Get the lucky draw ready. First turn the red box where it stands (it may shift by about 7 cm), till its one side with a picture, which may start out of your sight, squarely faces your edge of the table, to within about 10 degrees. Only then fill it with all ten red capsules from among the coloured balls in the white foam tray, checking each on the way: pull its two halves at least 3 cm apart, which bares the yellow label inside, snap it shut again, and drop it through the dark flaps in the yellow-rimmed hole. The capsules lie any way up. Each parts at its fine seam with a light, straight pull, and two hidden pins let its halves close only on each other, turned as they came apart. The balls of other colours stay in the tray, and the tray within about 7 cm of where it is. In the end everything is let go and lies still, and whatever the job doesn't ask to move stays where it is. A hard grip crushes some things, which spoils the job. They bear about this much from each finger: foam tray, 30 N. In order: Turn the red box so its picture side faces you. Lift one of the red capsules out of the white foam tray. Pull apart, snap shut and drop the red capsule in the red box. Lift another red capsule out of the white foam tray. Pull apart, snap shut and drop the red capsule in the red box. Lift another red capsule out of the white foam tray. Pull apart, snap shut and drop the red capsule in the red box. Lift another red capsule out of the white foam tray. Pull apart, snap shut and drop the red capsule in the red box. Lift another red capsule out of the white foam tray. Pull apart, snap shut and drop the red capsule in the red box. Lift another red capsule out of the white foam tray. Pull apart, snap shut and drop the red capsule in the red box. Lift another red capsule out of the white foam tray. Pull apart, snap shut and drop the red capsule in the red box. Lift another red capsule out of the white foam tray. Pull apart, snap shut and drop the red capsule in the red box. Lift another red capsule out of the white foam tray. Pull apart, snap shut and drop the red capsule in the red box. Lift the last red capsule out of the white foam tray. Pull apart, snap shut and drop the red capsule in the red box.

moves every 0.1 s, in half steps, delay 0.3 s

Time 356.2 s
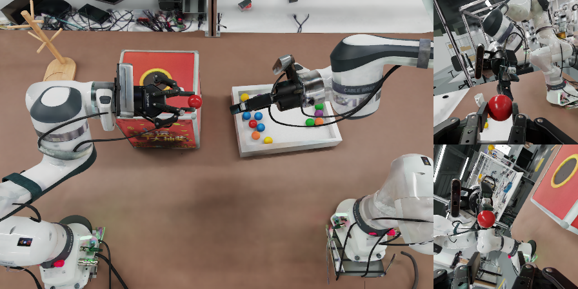C567 R511651336405524478510586549051e661590288 L485643339597521511506525403034e379590228

R540646575545460441500 L417562626476492552490
R534646578545460441500 L421570627477494547490
R532644577545458441500 L425574626479496547490
R533640574545456443500 L434574620480496542490
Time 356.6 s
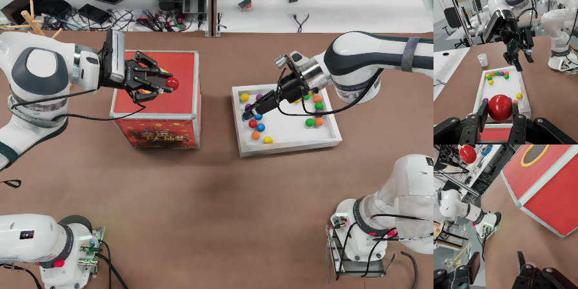C567 R523671345422554470520568570051e653588288 L468648356585551514507515401034e382588235

R535636574547456443500 L439572610481496540490
R536634576546454445500 L459572583484498533490
R535632580548454446500 L475574558488500526490
R532630578545456449500 L495574528492502518490
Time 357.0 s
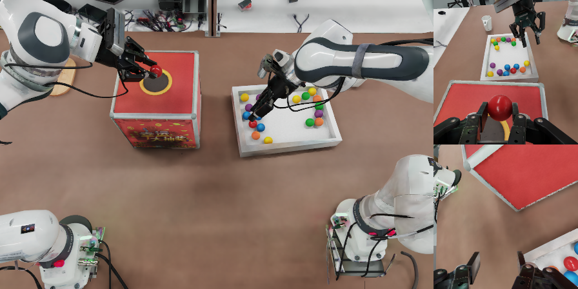C567 R532695356451583473523542588051e633586292 L454659375570571511509506401034e382586254

R529628575543458452500 L504574507495502514490
R517618558534466463500 L507558494497502513490
R505610542526474473500 L503544489499502511490
R491580523515482488500 L501528487499502511490
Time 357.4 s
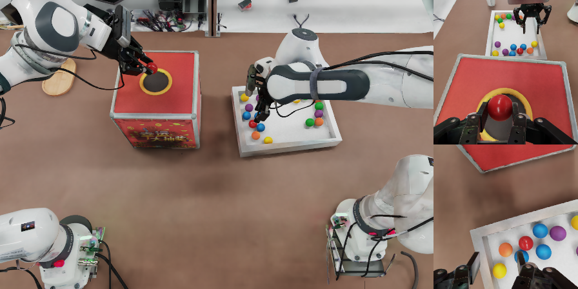C567 R541716368484598487512515598051e615589296 L449670386562578507511500401034e379586269

R482556511509488496500e457524517 L498516486501502510490
R478522503505490503500 L498510486501504510490
R478498502503492505500 L500508485500504508490
R482484502502494508500 L500508485500504508490
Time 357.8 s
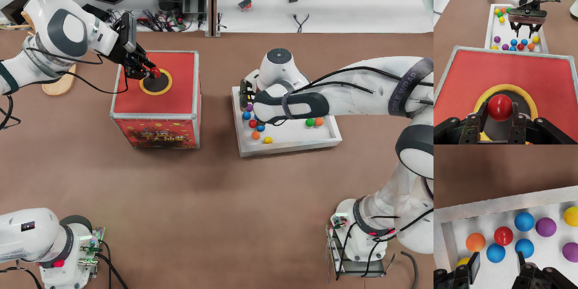C567 R545734374502600498503502600051e601594300 L449676386560579506511499401034e378587274

R484480502502494508500 L500506485500502508490
R483482498502494508500 L501506487501502506490
R483482496501494506500 L499502490
R484484494501494506500 L494502493
